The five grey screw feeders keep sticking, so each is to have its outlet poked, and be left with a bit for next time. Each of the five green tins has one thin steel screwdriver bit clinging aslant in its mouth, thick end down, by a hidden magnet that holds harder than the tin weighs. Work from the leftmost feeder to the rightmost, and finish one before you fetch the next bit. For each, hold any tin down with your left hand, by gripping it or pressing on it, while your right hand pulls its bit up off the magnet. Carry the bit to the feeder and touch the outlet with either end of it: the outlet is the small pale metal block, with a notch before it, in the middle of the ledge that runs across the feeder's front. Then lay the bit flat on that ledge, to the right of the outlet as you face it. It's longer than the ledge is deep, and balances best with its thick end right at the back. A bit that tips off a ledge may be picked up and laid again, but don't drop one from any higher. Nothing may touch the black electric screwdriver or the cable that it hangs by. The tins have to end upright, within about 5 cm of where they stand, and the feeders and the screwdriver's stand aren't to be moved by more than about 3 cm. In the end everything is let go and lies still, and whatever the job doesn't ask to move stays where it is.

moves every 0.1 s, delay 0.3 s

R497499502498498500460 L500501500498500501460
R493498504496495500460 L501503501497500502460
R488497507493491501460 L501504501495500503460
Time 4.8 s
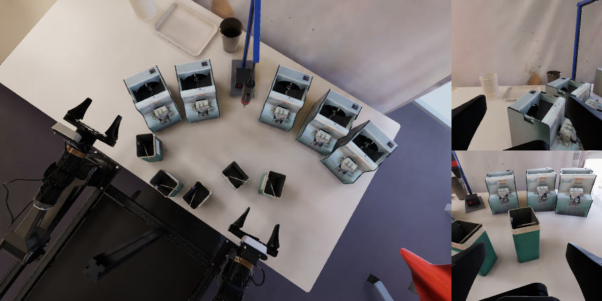C580 R532709234543532584588508453100 L408686315549499587587508451100

R484495510491488501460 L502504501493500504460
R481493512490486502463 L503505500491501504460
R480492513489485502481 L504506499490502505465
R478491514488485501495 L505507498489502505481
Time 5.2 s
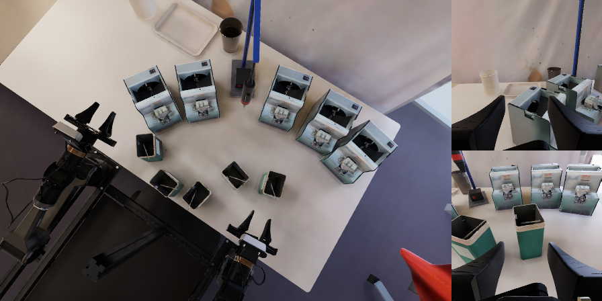C580 R529709235537537585590507457043 L408688316548504587587509451045

R477491515487484501500 L506507498489502505500
R474491517487484502500 L507508497488503506500
R471491519487484503500 L507508496487503506500
R468491521487483503500 L508509495487504507500
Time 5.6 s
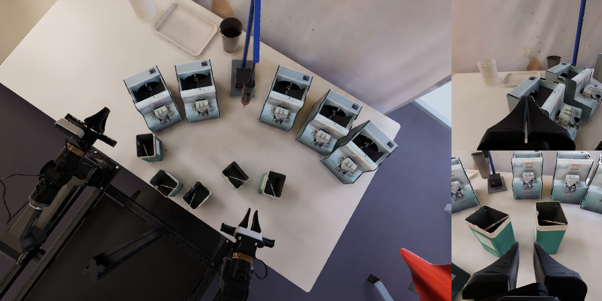C580 R522707240522549585596505473016 L409690316549516586586509450000

R465491522487484503500 L508510494487504507500
R463492522487484502500 L509510493487504506500
R462493523487485502500 L509509492487505506500
R472495517490489500500 L508506494490504504500
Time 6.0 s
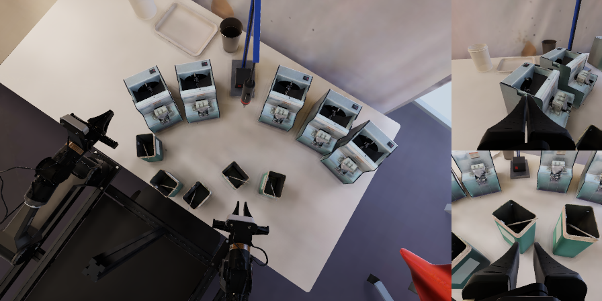C580 R513705246504562579599505491016 L411694314550532581583508445000

R471496517491489499500 L508506494491504504500
R467497518491488499500 L509506493490505504500
R467497518492489498500 L509506493490505504500
R465497518492489498500 L510506492490506503500
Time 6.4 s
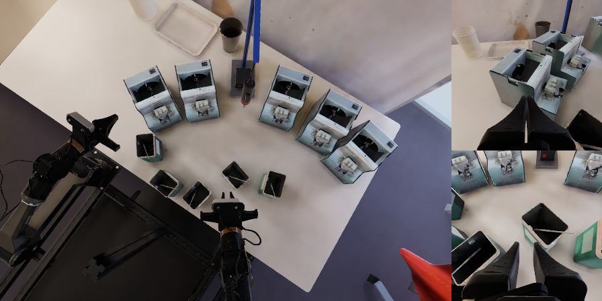C580 R502703252492571570600507505016 L413697312551544574580507440000

R463498519492489498500 L510506492490506502500
R462498520493488497500 L511506491490507502500
R474498514495492497500 L509503494493505501500
R473500513496492497500 L509503493493506501500
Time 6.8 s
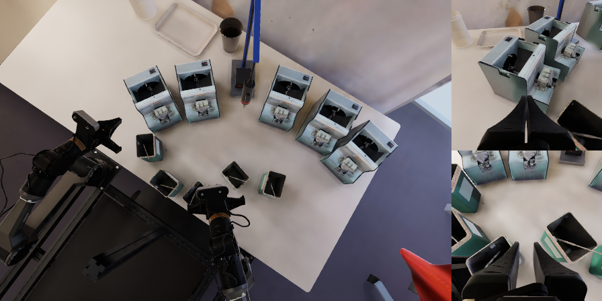C580 R490702258483578560598507519016 L415700310552555565577503436000

R468500514496492497500 L510504492492507500500
R461500517496490497500 L511505491491509500500
R472499513497493497500 L509503493493507500500
R472500513498493497500 L508502494494507499500
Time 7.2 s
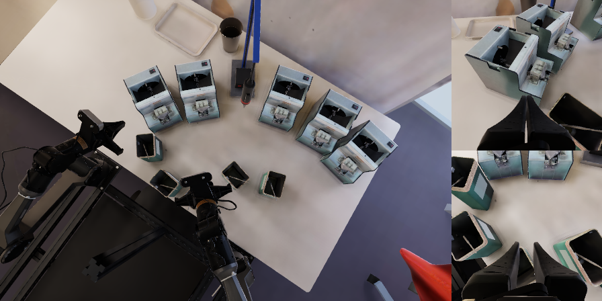C580 R480703263479583552596506529016 L417703307554562558573500432000

R468501514498493497500 L509502493493508498500
R461501517499492497500 L511502491492510498500
R471501513499494498500 L511500492494509497500
R471501513500495498500 L511500492495508497500
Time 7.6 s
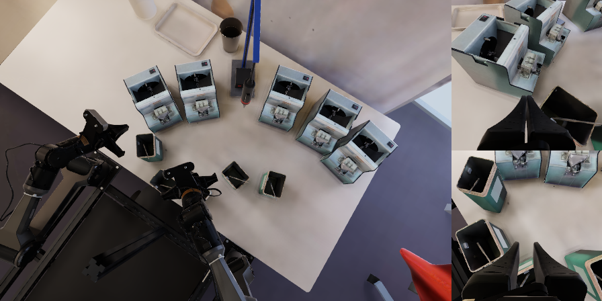C580 R469703268477585547593505537016 L419705305556567549569495428000

R467502514500494498500 L510501492494507497500
R463503515500494498500 L510502492493507497500
R470502512500495498500 L508502493494506497500
R474502510501496499500 L507501494495505497500
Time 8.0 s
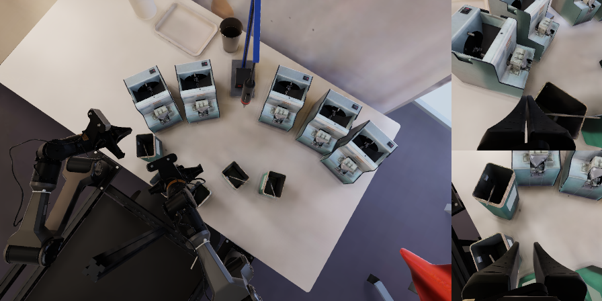C580 R459704272475586544590503544016 L422706303560569540563490423000

R477501509501496499500 L507501494496505497500
R479501508501497499500 L507501494495505497500
R482501508501497499500 L506502494495504497500
R485501506 L505502494496503497500
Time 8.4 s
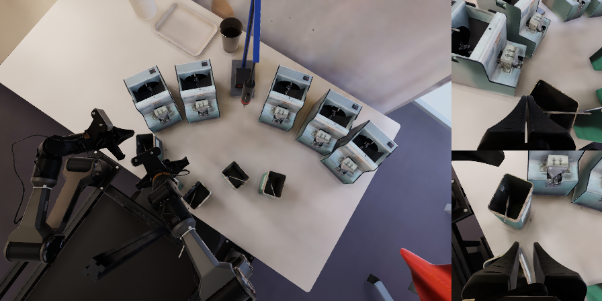C580 R449705276474587543587502549016 L423707301563570533558485420000

R488501505501498499500 L505502495496503497500
R489500505 L504502495496503497500
R490500505501498499500 L504502495496502497500
R490500505 L504501495496502497500
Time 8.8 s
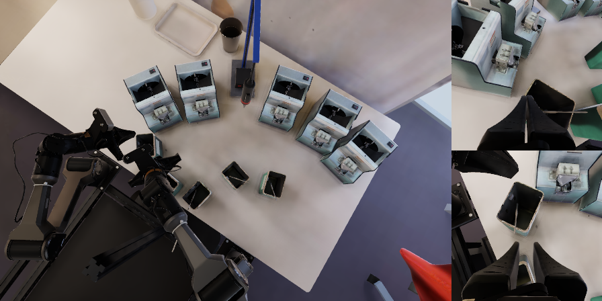C580 R443706278473586542586502551016 L424708300565570530556483419000

R490500504 L505501495496502498500
R493500503 L504501496497502498500
R496500502 L504501497497501498500
R498500501 L503501498497501498500
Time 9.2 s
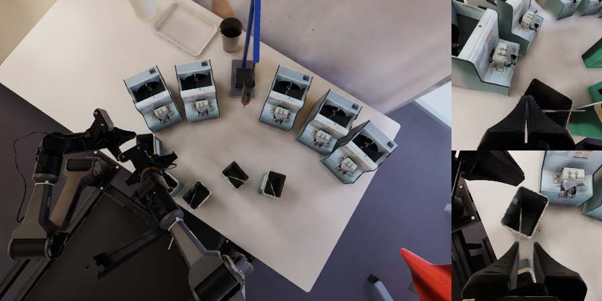C580 R440706279472586543585501552016 L424708300566570528554481418000

R498499501 L503501498497501498500
R498499501 L503500498498501498500
R498499501 L503500498
R499500501 L503500498
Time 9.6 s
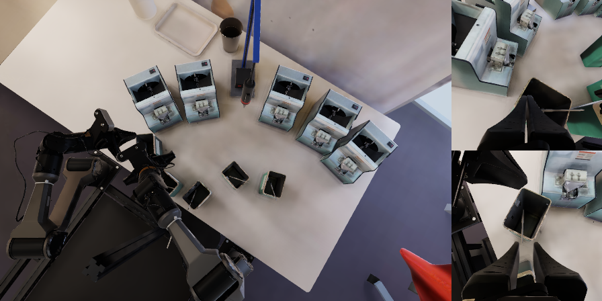C580 R439706279472586542585501553016 L425708299567570526554480418000

L502501498
hold
hold
hold
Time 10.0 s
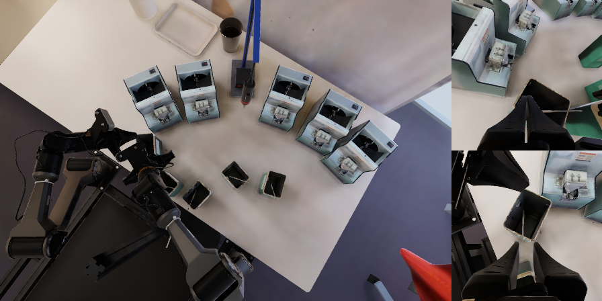C580 R439706280473586543585501553016 L425708299568569525553478418000

hold
R497506502500499500500 L503505500499501499500
R493512504 L507511501499502498500
R491516507500498501500 L508514503
R489517509 L507515506502500498500
R490513509502499502500 L504514507
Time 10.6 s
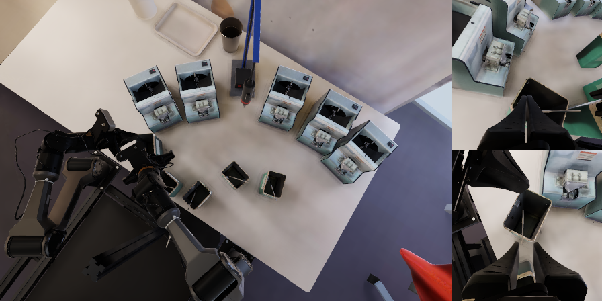C580 R439707280473587542585500553016 L426710298569569523551476418000

R491510507502499502500 L502513506
R493507506 L500511505
R495505505 L500510504
R497502503 L499507503
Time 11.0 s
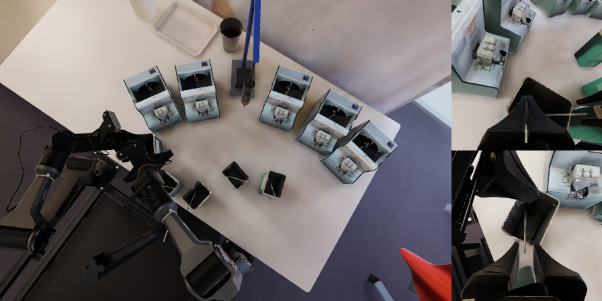C580 R436713282473587541584500554016 L429715298571567521549473417000

R498499502 L498508502
R498499502 L497508501
R498499502 L496507501
R498499502 L496508501
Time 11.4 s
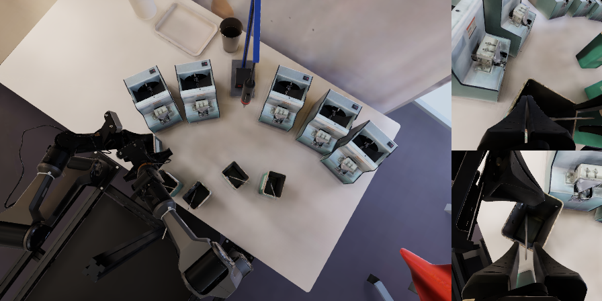C580 R436715283473587541584500554016 L430716299572565522549474417000

R499499501 L496508501
R500500501500500501485 L496507501
R500501500500500500485 L496507500
R501497498 L496507499
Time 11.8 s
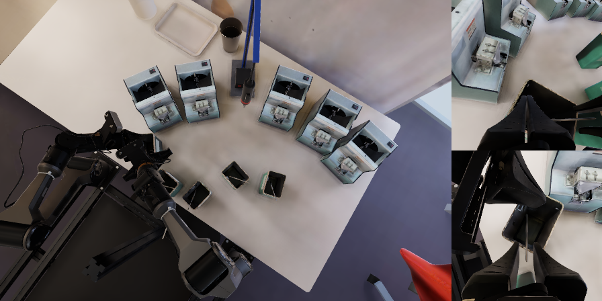C580 R435715283472586542584501554016 L430716300573565523549474417000

R503492496 L496507499
R506484494500499501500 L497507499
R510477490 L497506499
R513470486501498503499 L496506499
R516467485502498505499 L496507499
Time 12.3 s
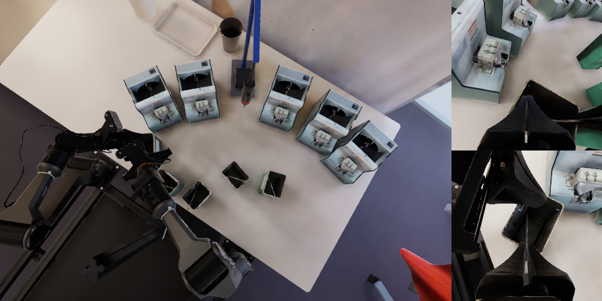C580 R435714283472586542584501554002 L430716300573565523549475417000

R519473494505500507499 L496501499
R520479503507502508499 L497494499
R520486516510504509499 L497486499500500501500
R519490524512505510499 L498478500
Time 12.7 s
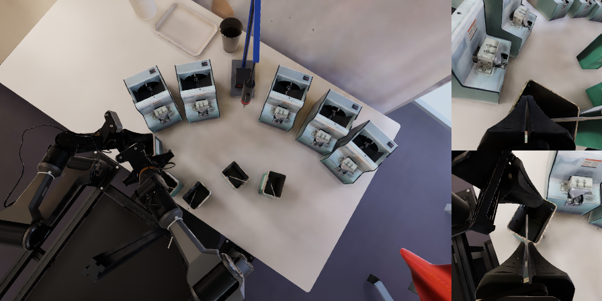C580 R438705280467584544583503556002 L430716300573565523549475417000

R517495526512505509499 L499474501503501500500
R515498525512505507499 L500471501504500500500
R515506528512505506499 L499471500503499501500
R515512529511505505499 L497472500503499502500
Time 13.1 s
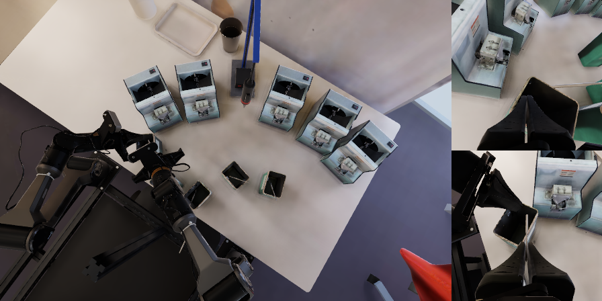C580 R445703284462576553585505553002 L428715299570567522550475417000

R513513525509503503499 L498476499
R510515520506502501499 L498479498502499501500
R507515516505502501499 L498481498
R506514514504502501499 L498482499502498501500
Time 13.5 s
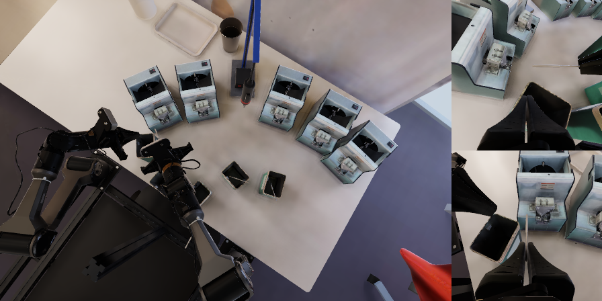C580 R449706292461566564587504549002 L427709300568569525552478418000

R506512512503502501499 L498484499
R506509510 L499484499503499500500
R505508509502501500499 L500485499503500500500
R505507508 L500485499
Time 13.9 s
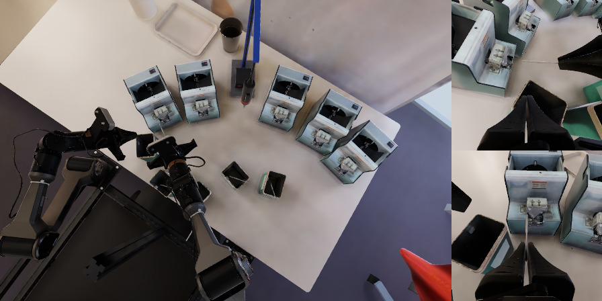C580 R451711297461563568588502548002 L426706299566571526554478419000

R505507507502501500499 L500486500
R505507507 L500486499503500500500
R504506507 L500486499503500500500
R503504505 L500486500503499500500
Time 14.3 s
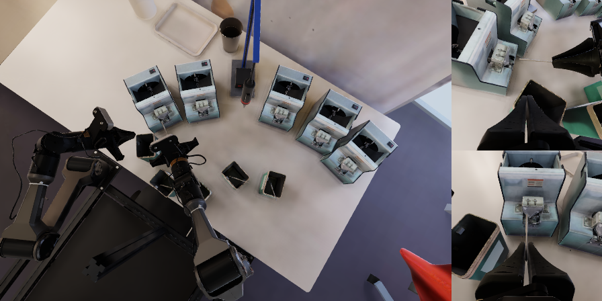C580 R452714299462561569588501547002 L425705299565571526555479419000

R503501504 L501487499
R503500503 L502488499503501499500
R503500502 L502488500503501499500
R502499502 L502488500503501499500
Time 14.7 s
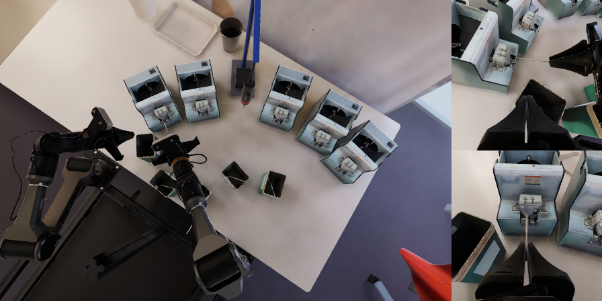C580 R453716300462561570588501547002 L424704299564572527557480420000

R502500502 L502488500503501499500
R502500502 L502491499
R501500501 L501495499
L501498499
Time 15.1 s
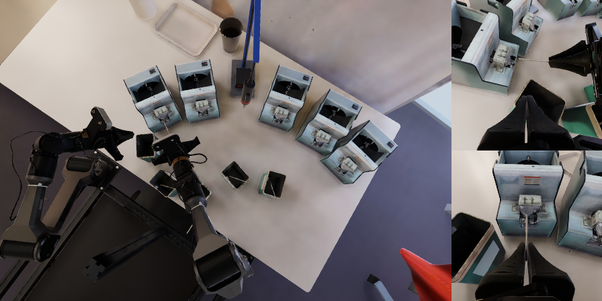C580 R453716301462561570588501547002 L424703299564572528556481420000

hold
hold
hold
hold
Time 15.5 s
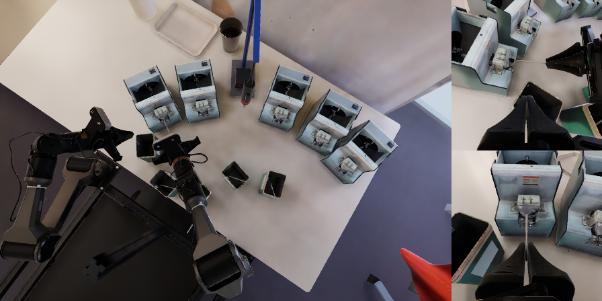C580 R454716301463561570588501547002 L425702298565571528556481419000

R497504508501500501499
R495509516
R492507521
R491502521
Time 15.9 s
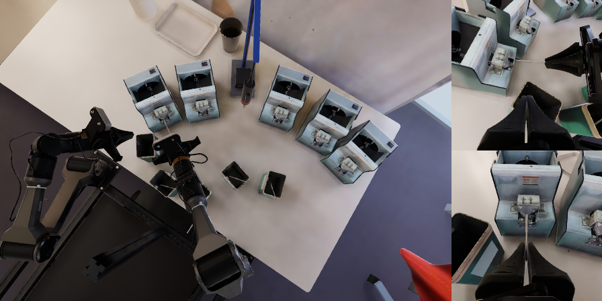C580 R454717301463561570589501547002 L425702298565571527555481419000

R493498516
R496497510
R497498507
R497498507
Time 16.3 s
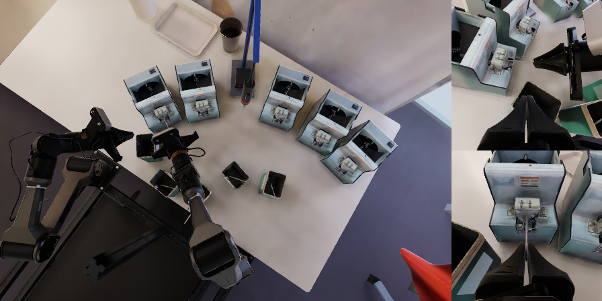C580 R451720307462560570589501546002 L425702298565571527555481419000

R503498502
R509498497502500501499
R518501501505500503499
R526503505507501504499
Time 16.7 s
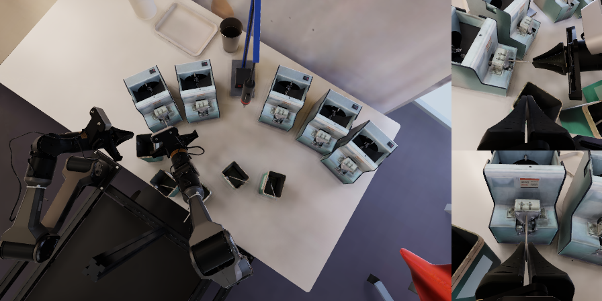C580 R451719307462561570589501546002 L425702298565571528556481419000

R523503514509500505499
R517504519510500505499
R509504514507499503499
R500505512506499503499
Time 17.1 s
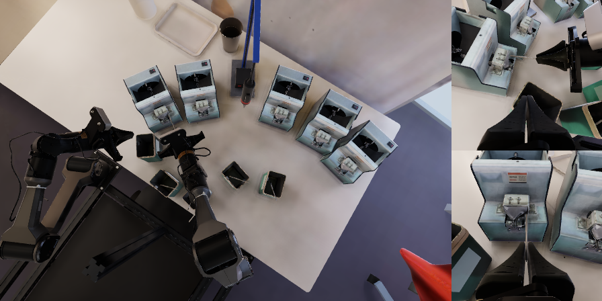C580 R457721308462556573589501546002 L425702298565571528556481419000

R494504512505499502499
R492503513505499502499
R492499513505500502499
R493497509504500502499
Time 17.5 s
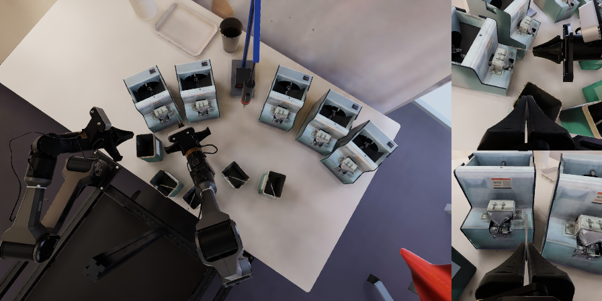C580 R460723313459549577589502546002 L425702298565571528556481419000

R494498507504500501499
R494499507503499501499
R493500508504499502499
R494500506503499502499
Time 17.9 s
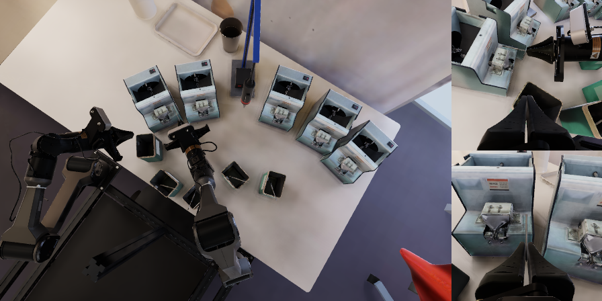C580 R459725317459545579589501545002 L425702298565571528556481419000

R494500504
R496499502
R496500501
R497499501
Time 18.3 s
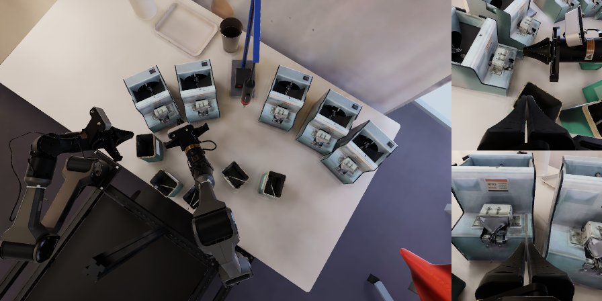C580 R458726319458542580589501546002 L425702298565571528556481419000

R497499501
R497499501500500500514
R497499500500500500514
R498499500500500500509
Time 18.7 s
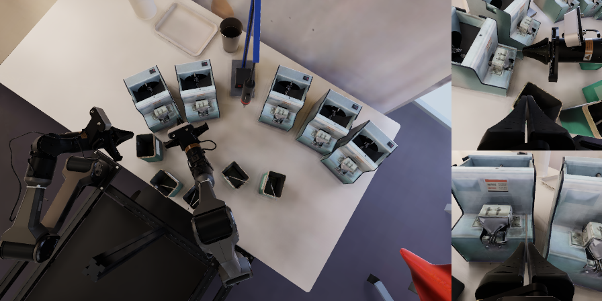C580 R458726319458541581589501546002 L425702298565571528556481419000

hold
hold
hold
hold
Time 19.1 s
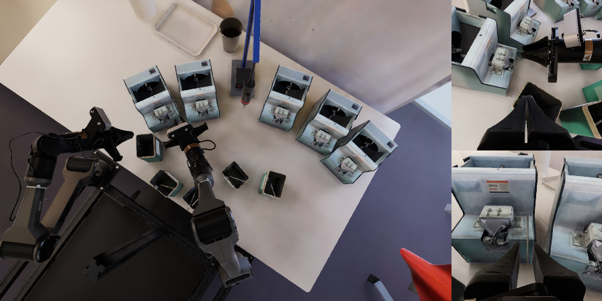C580 R457726319458541581589501546014 L425702298565571528556481419000

hold
R502495496 L501500499
R504490492 L502500498500502500500
R507483485499500496500 L503500496499503501500
R509478481499500493500 L504501495499504501500
R509478478498499490500 L505501493498504502500
R509481476497499488500 L506502493498504502500
R508483471495498484500 L508502492497504502500
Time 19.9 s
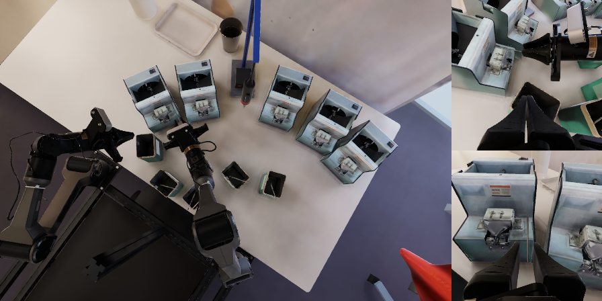C580 R459722317459542581589500546014 L426702297565571526554481418000

R508484466493496482500 L510503490497505502500
R507487462491494481500 L511503489497506502500
R506489461489492481500 L512504488498506501500
R505492459488490482500 L513504488498506501500
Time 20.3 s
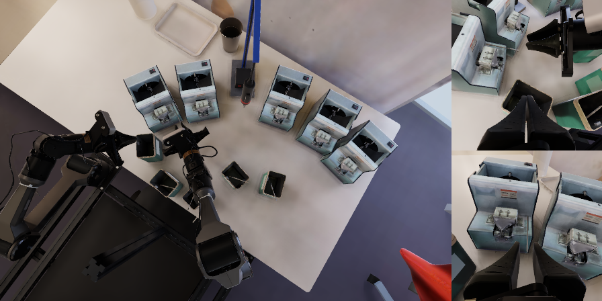C580 R461715309464550579587488548014 L428702294565573521549481415000

R505493458487488483500 L514504487498505500500
R503491458487485486500 L515505486499505500500
R501490457486484489500 L515506486499505499500
R501491456486482491500 L515507485500505499500
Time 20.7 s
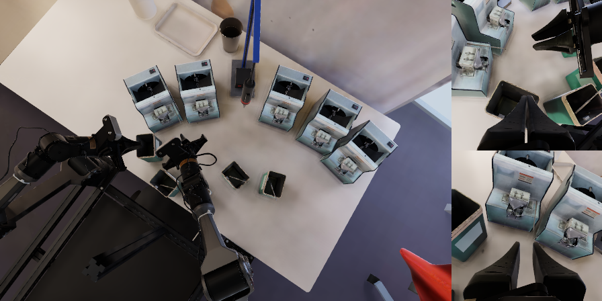C580 R462711297469566569578477558014 L432702289566574514541480411000

R501493456487481492500 L515509484500506499500
R502494456487480494500 L515510482500506498500
R503494456487480495500 L515510482500506497500
R503494458487481497500 L514509482499506496500
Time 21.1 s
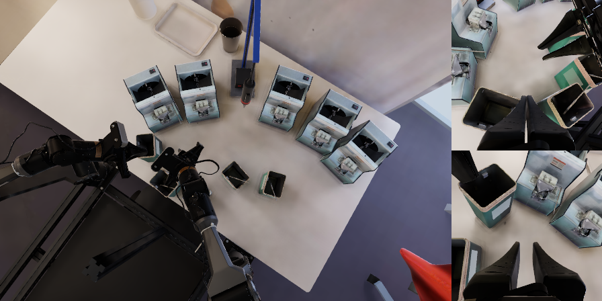C580 R462708283466579551562478575014 L437702283569572508533478408000

R502495462489483499500 L512509484500506497500
R502497468491486500500 L510508486500505498500
R502497479494491500500 L506507491
R502499483495493500500 L504507494500502499500
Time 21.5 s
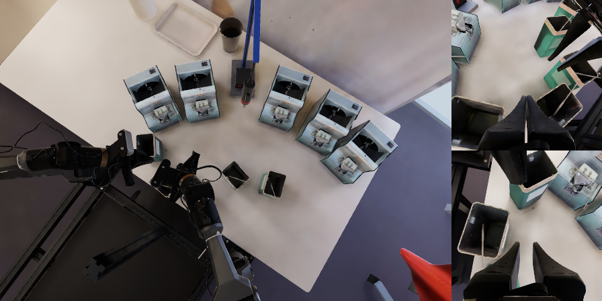C580 R462706269461587531543488589014 L442704277573569502525477406000

R502500484495494500500 L503508494500502499500
R501500485495495501500 L503508493500503500500
R502500486495495501500 L503507494
R502501487496496500500 L503507495501502500500
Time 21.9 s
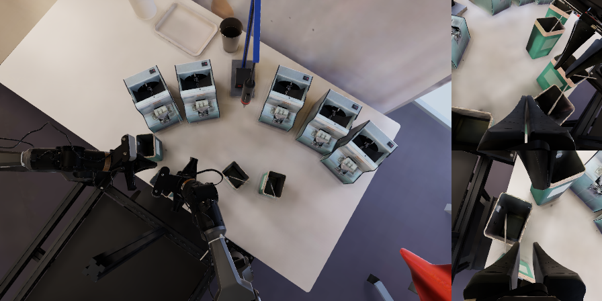C580 R462706262458589519532494595014 L445704274575566499521476405000

R502501487496496500500 L502507496501502500500
R502502487496496500500 L502507496
R502502486496496500500 L502507496500502500500
R502502489496498500500 L501507497
